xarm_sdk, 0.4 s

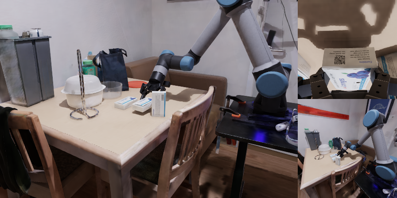R 556 264 47, 6 70 -71, -99 11 2, 57. Camera 45 1229 446, 44 -83 -34, -89 -46 0
arm.set_servo_cartesian([556.1, 264.4, 46.6, 178.3, 44.7, -97.3])
arm.set_gripper_position(569)

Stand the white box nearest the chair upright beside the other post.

arm.set_servo_cartesian([551.5, 263.8, 62.5, 162.7, 38.1, -120.7])
arm.set_gripper_position(566)
